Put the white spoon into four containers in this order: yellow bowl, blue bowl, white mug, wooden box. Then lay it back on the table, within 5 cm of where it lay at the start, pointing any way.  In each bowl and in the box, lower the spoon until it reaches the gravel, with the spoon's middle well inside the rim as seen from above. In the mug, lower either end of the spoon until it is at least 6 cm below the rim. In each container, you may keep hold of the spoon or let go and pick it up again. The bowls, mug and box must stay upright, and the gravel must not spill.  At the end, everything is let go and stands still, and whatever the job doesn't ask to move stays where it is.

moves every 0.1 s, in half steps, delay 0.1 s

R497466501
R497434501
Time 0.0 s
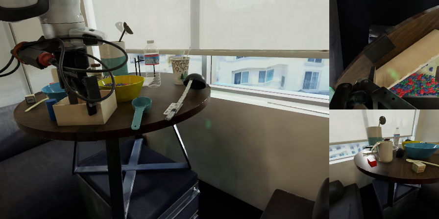C522 R442550373494599511423489563088e351451297

R474398514
R450372527
R424392539502500501489
R412422545503498499489
R405452545502498501492
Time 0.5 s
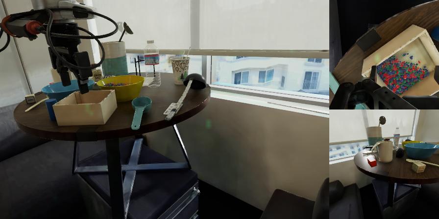C522 R435534378495599510422490562076e347453294

R425472530
R423486530503492499481
R418492532506486496481
R407494539508482495485
R423494530508486495495
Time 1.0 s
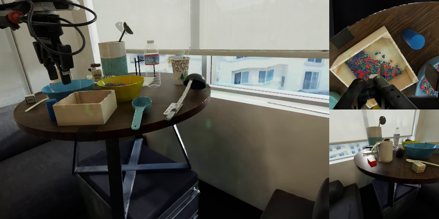C522 R422531385496599511418490556057e344456289

R425494530509484493482
R424494534510482491481
R414496543512478490484
R431498537512484490495
R431502537512484490490
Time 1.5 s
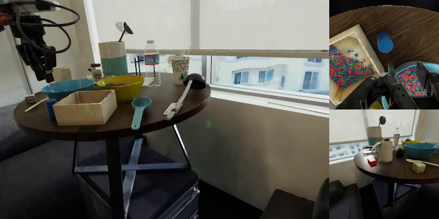C522 R408530392498599514411492545039e342460283

R429506538512482490489
R418508545512480490492
R434506536512484491500
R434514536512482491500
R434520536512482491500
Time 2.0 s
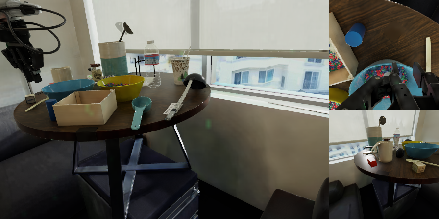C522 R396532399502598518406496533028e343462279

R431524539512480491500
R437524535512482491500
R447524528511486493500
R460522522510492495500
R469520516508494496500
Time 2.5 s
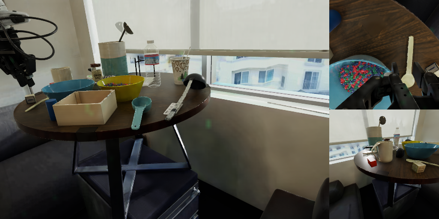C522 R385537405504597522402499522028e345463277

R474516514507496498500
R476512513507496498500
R478510513507498498500
R478510513505498498500
R478510513
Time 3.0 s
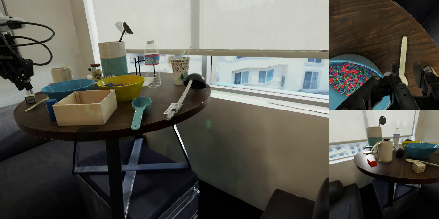C522 R382540407504597524402500519028e346463276

R480510514504498499500
R483508513
R488506510
R490504509
R492502510
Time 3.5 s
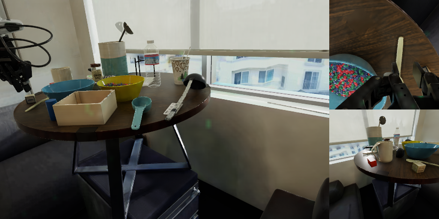C522 R380541407505597524402500518028e346463276

R492502510
R494502506
R496502505
hold
hold
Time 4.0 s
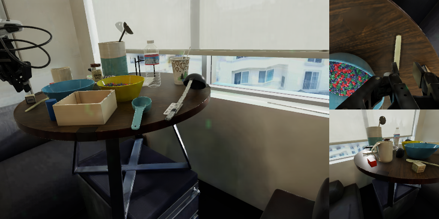C522 R379541408504597526402500518028e346463276

hold
hold
R503524499
R505546498
R505548498501502498500
R503552497
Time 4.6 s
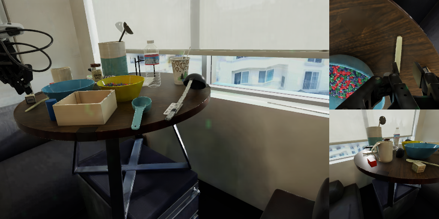C522 R380546408505596526402500519028e346462277

R503546499
R501542498
R501536498
R500532500
R500526500
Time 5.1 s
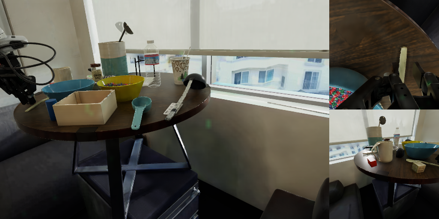C522 R380554408505596526402500519028e347460279

R500522500
R500520500
R500520500
R498520499
R498514499
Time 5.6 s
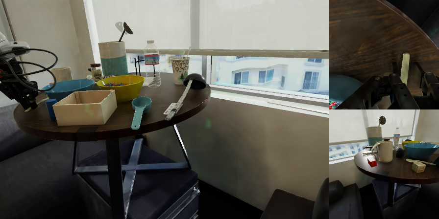C522 R381557408505596526402500519028e348459281

R498508499
R498508499499500502471
R499508497497500501471
R499508497497498501474
R498508495497498501485
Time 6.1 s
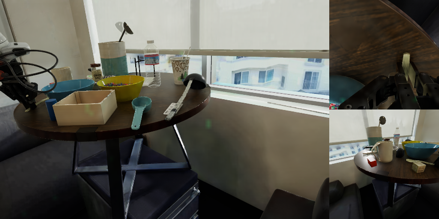C522 R381557409505596527402500520010e348459281

R498508495497498501490
R498508495497498501490
R498508495497498501490
R498508495
R498508495
R498508495
R498508495
R498508495
R498508495
R498508495
R498508495
R498508495
R498508495
R498508495
R498508495
R486500503
R474490514
R464480523
R458470529
R470472525
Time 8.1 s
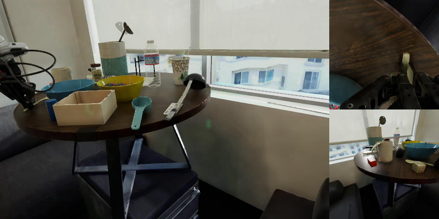C522 R377557410505596527402500518009e349458282

R483474517
R495478509
R500500500500500500490
R500500500
hold
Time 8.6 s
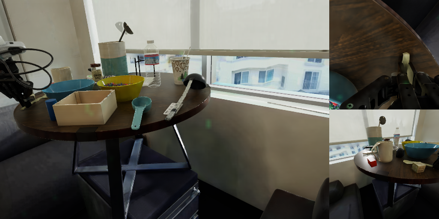C522 R375557412505596526402500518009e349457284

R501492504
R501492503
R500482506
R497470509
R495456513
R500500500
R500500500
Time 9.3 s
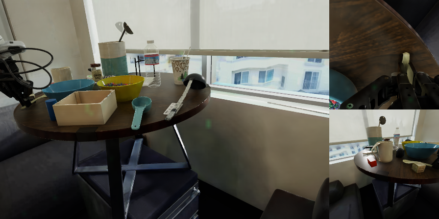C522 R374556413505596527402500518009e349457284

R501504496
R501496503
R501494504
R498476510
R495458515
R491440518
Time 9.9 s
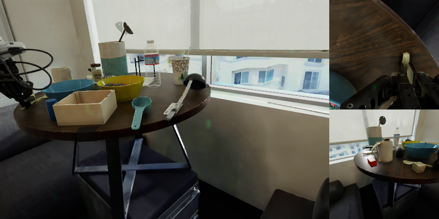C522 R374556413505596527402500518009e349457284

R490430516497502501490
R502400505491508501490
R518372496487514502490
R541352492480524501490
R564346487475532504490
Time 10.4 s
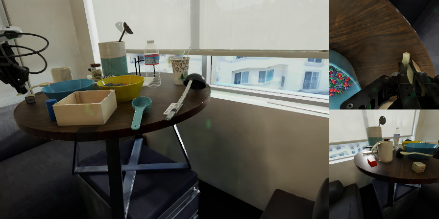C522 R372540417504597524403498522009e348457285

R585362488470540506490
R601384492467542509490
R609416499464542511490
R613440505463542514490
R596462505468532512490
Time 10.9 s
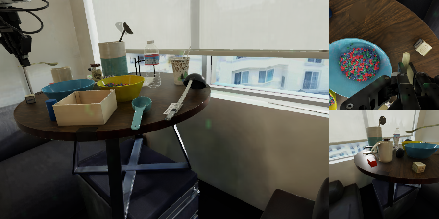C522 R386520416502600509411497545009e347453294

R595466507470532513490
R599466504470532513490
R587464500475528510490
R593462502474530512490
R597462501474532514490
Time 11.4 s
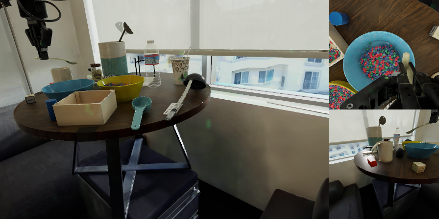C522 R400517418493600497421497561009e355448311

R594462500476530513490
R599464502476530515490
R606464502476530515490
R600464500477528515490
R607472498480526514490
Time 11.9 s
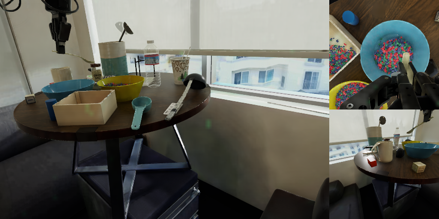C522 R415513421482598489433496574009e366446325

R610482497481524512490
R613488494483522513490
R584488490486516510490
R575508487487512506490
R566526483490508503490
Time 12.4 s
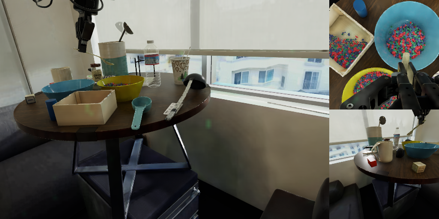C522 R431515423474596486442497581009e378448336

R565540479490506503490
R563556478490504503490
R562562482493500502490
R553554483
R543544481496498501490
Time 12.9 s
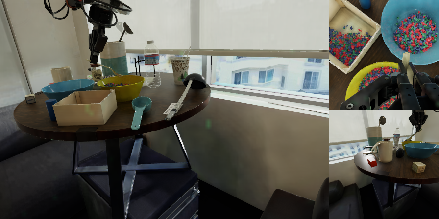C522 R438526423470594483444497583009e383450341

R533536480496498501490
R527524478
R525518477496498499490
R523512477
R523510477496498499490
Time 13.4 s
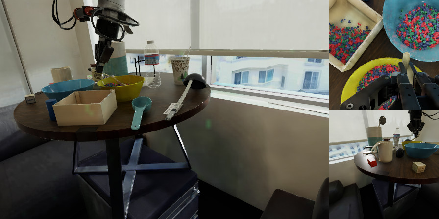C522 R439533423468593481444498583009e386452344

R523510477
R523512477496500499490
R525514479
R500500500500500500490
hold
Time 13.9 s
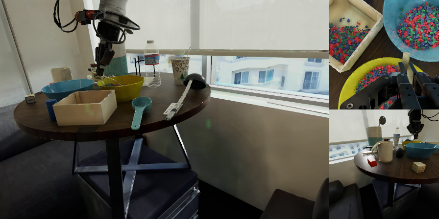C522 R439534423468593481444498583009e387452345

hold
R504498495
R507498492
R507498492
R507498492
R507482492
R500500500
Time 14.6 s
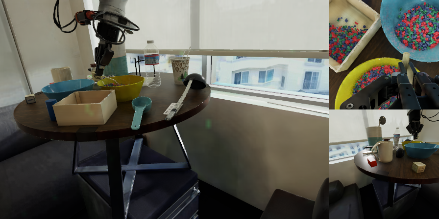C522 R439535424467593481444497583009e387452345

R500500500
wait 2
R497472501498500499490
R495444502495500496490
R467410492494500498490
R437384481494498500490
R415392471491498507490
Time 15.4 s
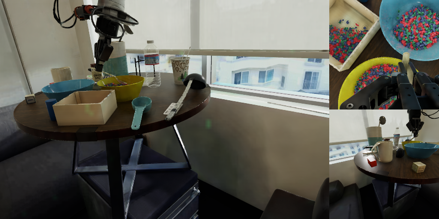C522 R437527424468593480444498583009e386452345

R404406465486500514490
R400426464484500520490
R427450472486500516490
R427464474485500518490
R418466473484500522490
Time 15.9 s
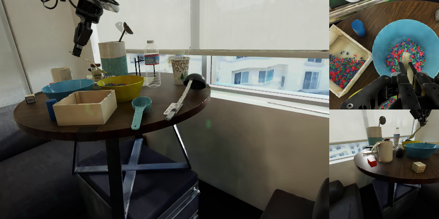C522 R422516420460588474444499583009e382450342

R406464471480500525490
R424470475484500520490
R426492475486500516490
R423512472486500514490
R418526468486500516490
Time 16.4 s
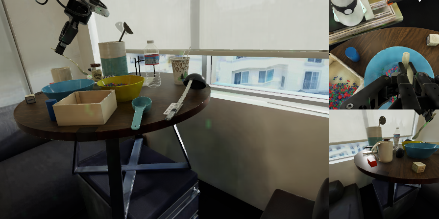C522 R409514417449579467445498583009e381450342

R436548471487500512490
R460556475490500509490
R480556484494502506490
R490550492
R494544498498500506490
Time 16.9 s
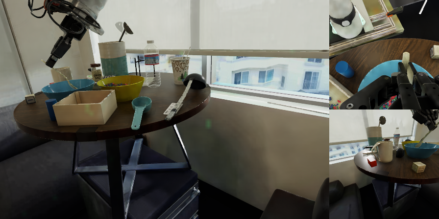C522 R402525414444573462445501583009e381450343

R498530499
R499520502
R499514502
R500512500
R500500500500500500490
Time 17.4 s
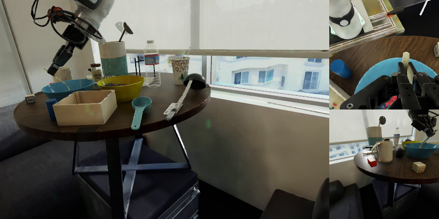C522 R401529414442572461445501584009e382451344

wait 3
R501474498502500501490
R501448498504500501490
R488410515
R475378529
R461358543
R452354555
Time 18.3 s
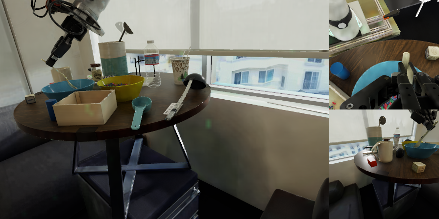C522 R399517418441572464446498584009e382451345

R447360564
R447368570
R445384582493498502490
R443396592493496502490
R447424594493496502490
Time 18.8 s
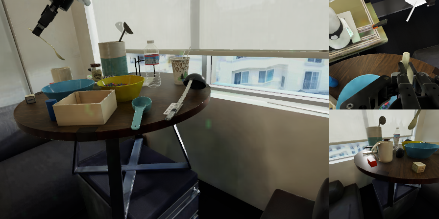C522 R387494431442573465447498585009e383454351

R450446591493496502490
R455462584493496502490
R454480581495496502490
R454494579
R454504575
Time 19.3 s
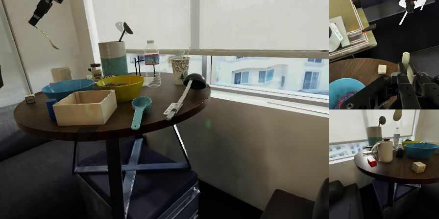C522 R377489448441573464446498584009e386462365

R461528560
R469550546
R477562534499498497490
R487574523
R497584509
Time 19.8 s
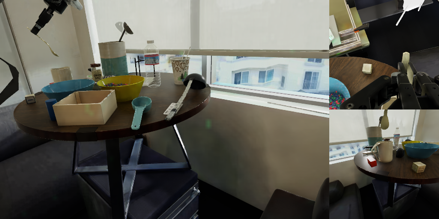C522 R370499458441571463446499584009e386468374

R501590496
R508590490
R514580486
R516564485502498494490
R517550483502498494490
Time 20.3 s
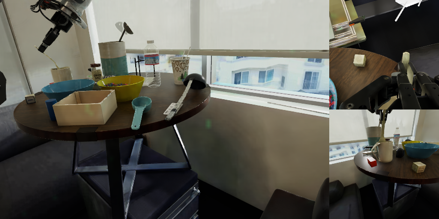C522 R370516461440571462446500584009e386468374

R514534484504498495490
R512526483504496495490
R512520483504496495490
R512516485504496495490
R512514485504498495490
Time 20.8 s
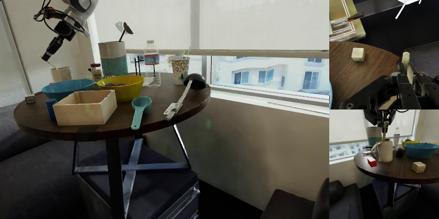C522 R372523461440571462446500584009e386468374

R513514488504498495490
R513514488502498494490
R514514486502496494490
R511508487504496495490
R509504488504496495490
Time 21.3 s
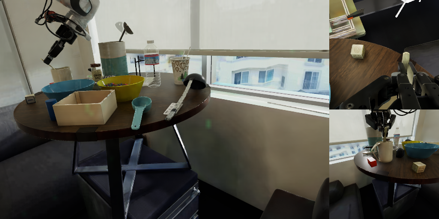C522 R372526461441571462446500584009e386468373

R509500488504496495490
R509496486504496495490
R509496486504496495490
R509496486504496495490
R507494488
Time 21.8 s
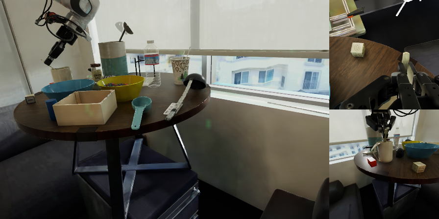C522 R373527460442572463446500584009e386468373

R503496491
R500498494
hold
hold
R499504502
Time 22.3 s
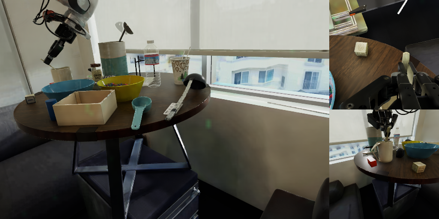C522 R373526459443573463445499583009e385466371

R499502504
R501500504
R501500504
R501500504
R501500504
R501500504
R501500504
R501500504
R501500504
R501500504
R501500504
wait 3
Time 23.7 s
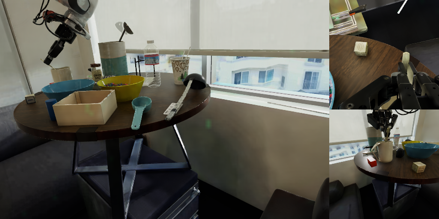C522 R373526459443573463445499583009e385466371

hold
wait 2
R499498497
R499496497
R494470494
R489442490
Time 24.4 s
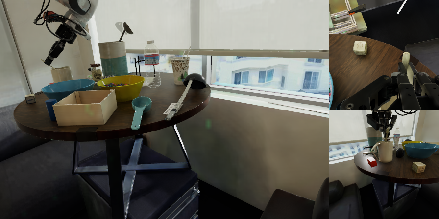C522 R373526460443573463445499583009e385466372

R481400481
R473368473499502497490
R482348462502502494490
R494340451506502489490
R514348433507502488490
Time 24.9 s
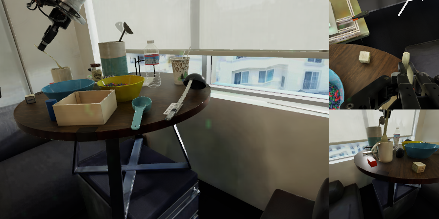C522 R372506457446576464444500583009e384464369

R530362417507504488490
R545400410506504489490
R555434407504504489490
R555460405503502491490
R537484422
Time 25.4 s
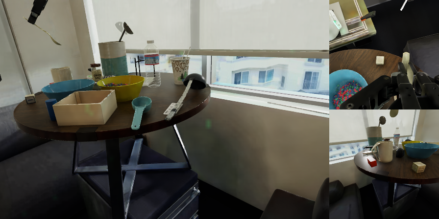C522 R379485444452582470446499584009e382457360

R534498417501498496490
R537508409501498496490
R544512401502498494490
R532512416504498495490
R532512416506500494490
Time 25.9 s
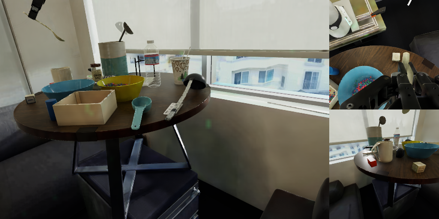C522 R388484432455584470445501584009e379452349

R535516415506500494490
R543520409509500493490
R533518425508500495490
R534518423508500496490
R537518422506500496490
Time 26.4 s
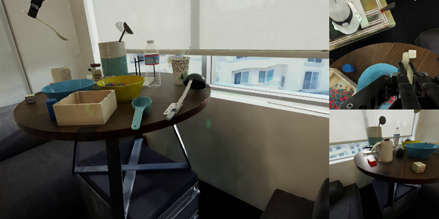C522 R396484420458586472445501584009e376449339

R546518414505498498490
R535518432
R536516430
R539518427
R546518419
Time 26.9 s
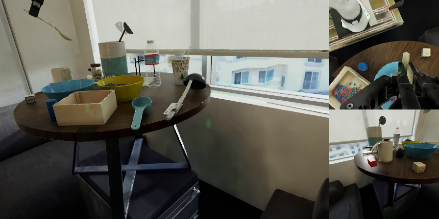C522 R405485408459587472445501584009e374447332

R535516432
R533526431
R533536427
R539546421
R529540438
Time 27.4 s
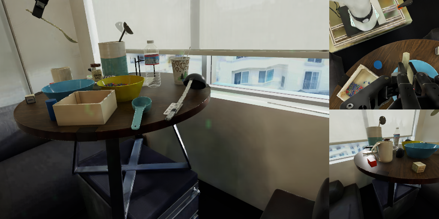C522 R414488396459587472445501584009e372446327

R524554445
R523568449
R524582445
R516568455
R510576459
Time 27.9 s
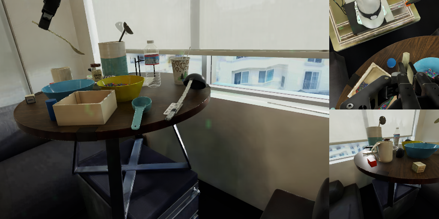C522 R421497388458586472446501584009e371446323

R507584464
R507596462
R501580467
R501582467
R504586465
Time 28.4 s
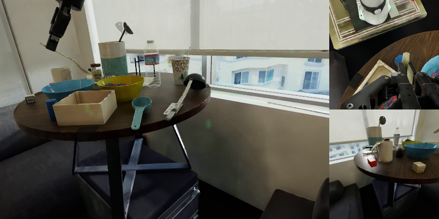C522 R424511384458586472445501584009e370446321

R505596463504498495490
R501578467
R501578468503498499490
R502574471502498501490
R503572474
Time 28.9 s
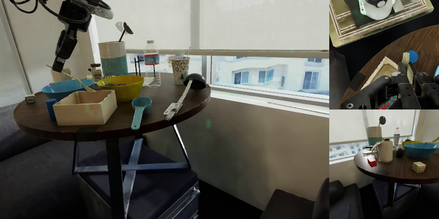C522 R426524381458586472445501584009e370446320

R502554477
R502550484501500503490
R502546488
R502542490501498503490
R501538492
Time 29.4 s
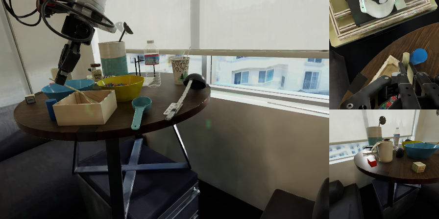C522 R427531379457586472446501584009e371446321

R500534494499498502490
R500532494
R500532494
R498532493501498503490
R498532493
